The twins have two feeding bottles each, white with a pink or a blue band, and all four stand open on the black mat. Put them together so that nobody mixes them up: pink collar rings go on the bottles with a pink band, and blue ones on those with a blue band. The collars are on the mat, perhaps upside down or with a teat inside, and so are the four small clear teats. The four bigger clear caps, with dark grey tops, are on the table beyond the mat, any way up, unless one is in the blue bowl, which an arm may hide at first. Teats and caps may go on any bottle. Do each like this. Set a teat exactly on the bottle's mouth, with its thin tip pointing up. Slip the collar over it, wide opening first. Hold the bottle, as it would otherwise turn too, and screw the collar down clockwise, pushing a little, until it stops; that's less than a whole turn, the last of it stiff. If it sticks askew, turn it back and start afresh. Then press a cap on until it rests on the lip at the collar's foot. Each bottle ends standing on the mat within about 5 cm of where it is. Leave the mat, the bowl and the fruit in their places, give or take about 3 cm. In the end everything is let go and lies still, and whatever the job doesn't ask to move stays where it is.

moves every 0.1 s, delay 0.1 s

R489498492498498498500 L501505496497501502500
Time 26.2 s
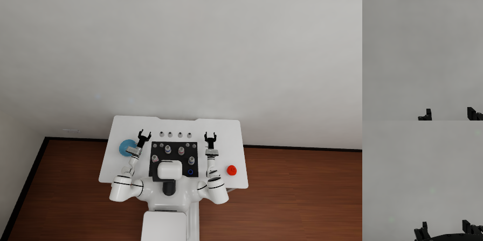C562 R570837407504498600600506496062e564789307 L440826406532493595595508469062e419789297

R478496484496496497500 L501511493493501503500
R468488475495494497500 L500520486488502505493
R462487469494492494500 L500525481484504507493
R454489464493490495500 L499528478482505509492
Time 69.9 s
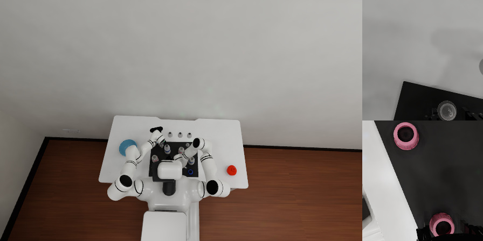C562 R506868334501600500536500593056e537743346 L466866392495598520597500524043e437769336

R500505498500499501460 L502508501500500500460
R500502499500500501460 L503502500500500500460
R500500498499500500460 L502500500500500499470
R500500499499500500462 L501500499500500499479
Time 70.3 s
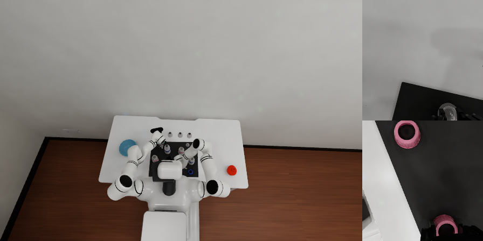C562 R506870334500600500535500594038e537745345 L466869392494598521597501524022e440769336

R499500501500500500462 L500501499500500500479
R499500501500500500463 L499501500500500500479
R499491501 L501487500499502500490
R500482500 L503474500499504500490
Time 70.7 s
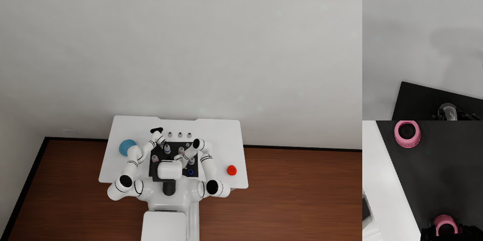C562 R506869334500600500535500594038e537744345 L466869392495598520597500523022e439768336

R501481501 L512460502499517500490
R502483502 L521453501498528501490
R501490501 L533448501499538500490e492471519
R501497502 L539447499499544500490e498467519
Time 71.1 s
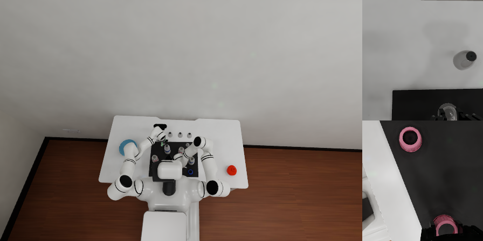C562 R505863334500600499535501594038e538739347 L473853391500598518600502492022e435763340

L545455490499545500490
L551464482500545499490
L555477472500543498490
L554486469500539497490
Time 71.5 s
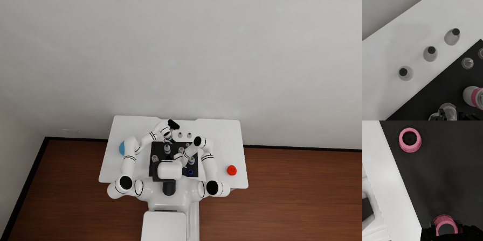C562 R505862334500600499535501594038e538739347 L492836386511598514573501432022e438754345

L548496469500532498490
L539501475501525498490
L520510486500514499490
L506515494500504499490
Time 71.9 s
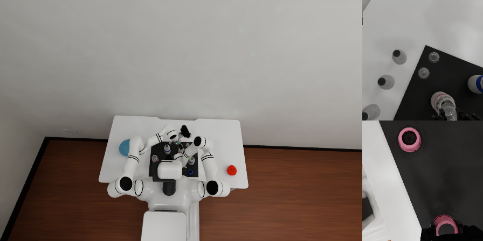C562 R505862334500600499535500594038e538739347 L509835375519598508538500408022e445752345

L499511499
L499505498
L500501499
hold
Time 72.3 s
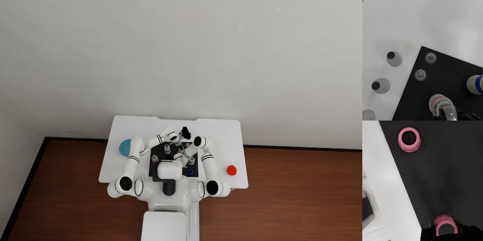C562 R506862334500600500535500594038e538739347 L510838375520598508537500407022e446754344

hold
L500506499
L500511499
L499513499
L499511500
L499508500
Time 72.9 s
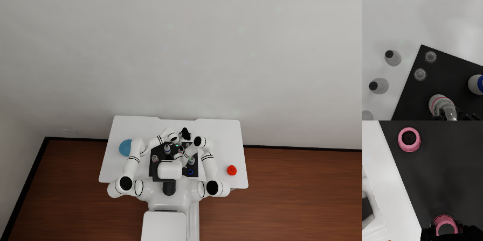C562 R506862334500600500535500594038e538739347 L510841375520598508537500407022e446755343

L500506499
L500504499499500500518e501495502
L500502500499500500518e501494503
L499500501500500501515
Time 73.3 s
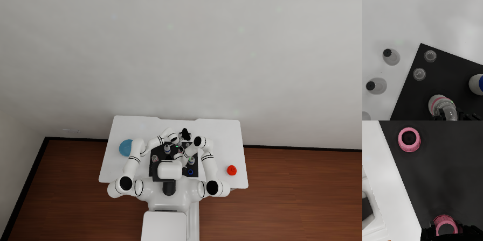C562 R506862334500600500535500594038e538739347 L510844374520598507537500407029e446756343

hold
hold
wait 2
L497487501
L495474501499500500500
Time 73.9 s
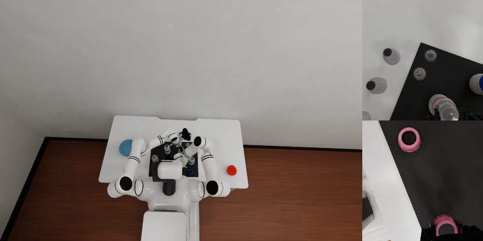C562 R506862334500600500535500594038e538739347 L509843374519598507537500407038e446754344

L479469504495500498500
L462470505491499498500
L444476508488497499500
L440480507487498498500
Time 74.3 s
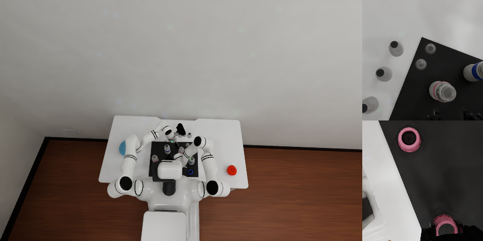C562 R506862334500600500535500594038e538739347 L499832375520598498536491407038e437749347

L435487504492497499500
L435491500497497499500
L434499494503500500500
L434505492508500501500
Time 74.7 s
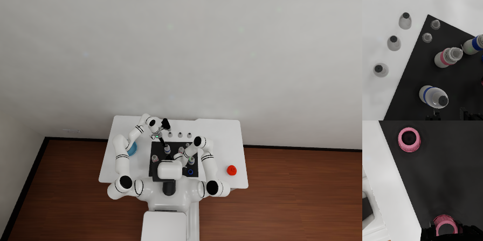C562 R506862334500600500535500594038e538739347 L473827377521597491537483409038e420747345

L438508490510500502500
L442509491511499502500
L458507493509500501500
L470505494506500501500
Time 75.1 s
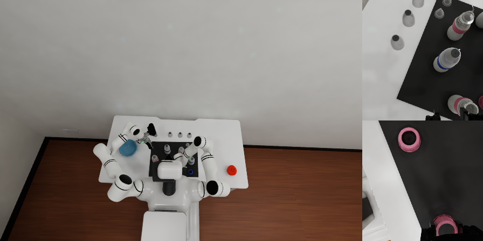C562 R506862334500600500535500594038e538739347 L450829374519598504537496407038e397749333

L487501498503500500500
L495500500
hold
hold
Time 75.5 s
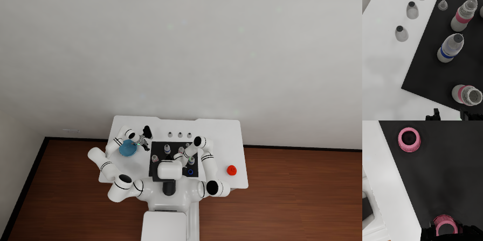C562 R506862334500600500535500594038e538738347 L445830373519598507537500407038e391751327

hold
R502488508501497501490 L510502495503498496505
R504477516501493501490 L520505489506496492505
R505463529501488502490 L534509476509493486508
R506454535501486502490 L546511470511490481506
R507449541502487502490 L553514467511490478509
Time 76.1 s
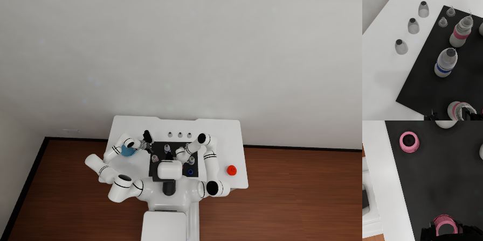C562 R507851341499600500520500598038e544729348 L455832367532593520545503411045e388758316

R507450541501487502490 L555516469512490477506
R505458547501488501490 L557519478513489477508
R503466552501489499490 L558522486513489477506
R501480546499492498490 L555526501513489478508
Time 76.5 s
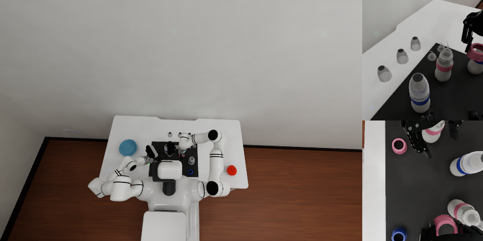C562 R510833360497600501497499600038e554719347 L477839357555573541558503418055e393775287

R498490538498494497490 L551530512513489479505
R498498520498496497490 L542528519512491484500
R496501508 L534525522510494488500
R497502501 L526515521508496492500
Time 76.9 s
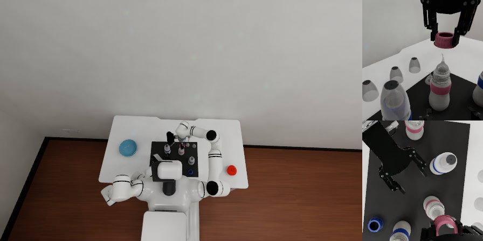C562 R510828374500600500489500599038e552722348 L495852362564549560568500427060e407784280

R498501500 L519510515506498495500
R499501498 L512504507503499497500
R499500498 L505501502
R498500498 L503498500
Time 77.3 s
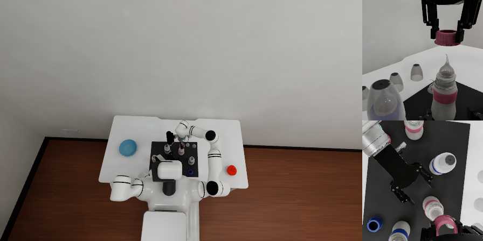C562 R510829375500600500489500599038e551723348 L501856367564541565571500429060e414788289

R499501498 L502499500
L502499500
hold
hold
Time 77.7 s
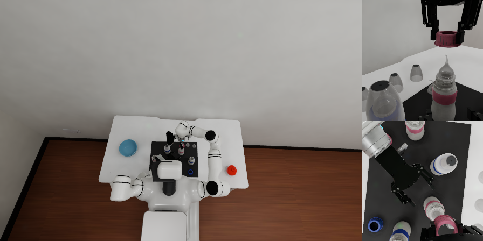C562 R510829374500600500489500599038e550724348 L501856367565541565571500429060e414788290

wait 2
R499510499 L507504507
R498520498 L514509514
R500526498 L519510519
R501526500 L520510520
R501521501 L516508516
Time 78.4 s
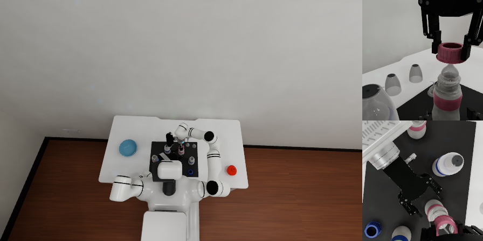C562 R509836374500600500488500599038e550728348 L507860372565541565571500429060e420789295

R501516500 L512506511
R501508501 L506503506500500500460
R501503501 L502500502500500500460
L499500501500500500460
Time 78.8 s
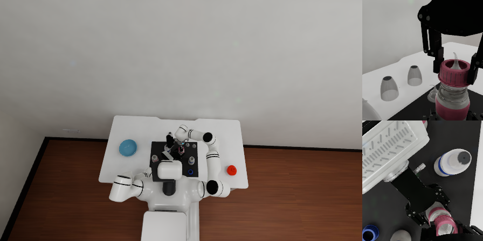C562 R509842373500600500489500599038e549732348 L511862376565541564570500429048e427790301

L499500501500500500460
L499500501500500500460
L499501500500500500460
L499502500
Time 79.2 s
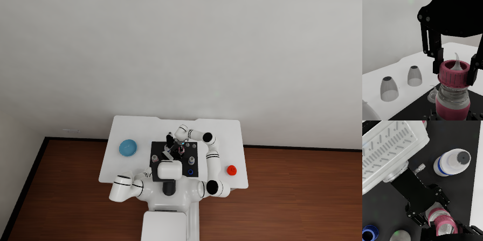C562 R509842374500600500489500599038e549732348 L511861376565540564570500429047e427790301

L499502500
hold
L500502499
L500502499
